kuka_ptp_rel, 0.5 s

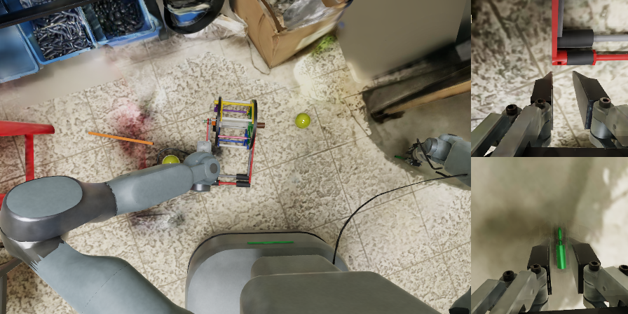R joints 3 44 -125 46 -134 2 24, 340 -642 28, -5 -25 -97, -98 21 0, 17. L joints -9 -39 96 -105 -136 21 -45, 262 226 116, -10 -1 -99, -7 -100 2, 19. Camera 293 200 1105, 5 -9 -100, -1 -100 9

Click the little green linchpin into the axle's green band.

R: PTP_REL {A1 -3.68, A2 1.51, A3 1.07, A4 -4.37, A5 1.26, A6 -1.64, A7 0.41}
R: GRIP(16.3)
L: GRIP(18.5)
